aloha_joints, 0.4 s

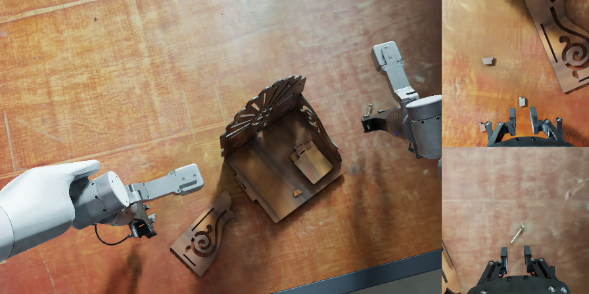R joints 6 26 -17 -71 24 49 1, 433 -322 46, 38 -1 -92, 14 -99 7, 24. L joints -66 33 127 -82 -56 28 -8, 319 158 43, 4 -18 -98, -97 -24 0, 20. Camera 143 44 1075, 26 -5 -96, -17 -98 0
[-1.143, 0.580, 2.222, -1.432, -0.970, 0.482, -0.136, 0.29, 0.105, 0.455, -0.291, -1.240, 0.426, 0.861, 0.015, 0.34]

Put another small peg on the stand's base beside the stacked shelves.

[-1.136, 0.586, 2.207, -1.432, -0.957, 0.484, -0.144, 0.31, 0.163, 0.410, -0.238, -1.165, 0.462, 0.909, -0.010, 0.35]
